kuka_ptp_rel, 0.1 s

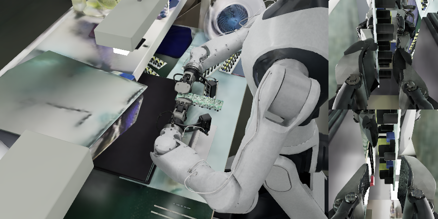R joints -60 -46 36 -85 -135 20 -55, 333 -26 159, 0 100 0, 1 0 100, 31. L joints 67 -53 -40 -87 142 22 53, 307 7 160, 0 -100 1, -1 -1 -100, 16. Camera 90 878 1044, 23 -66 -72, -94 -33 0

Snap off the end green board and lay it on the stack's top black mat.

R: PTP_REL {A1 0.06, A2 -0.08, A3 -0.06, A4 0.10, A5 -0.08, A6 0.06, A7 0.05}
R: GRIP(29.7)
L: GRIP(0.0)
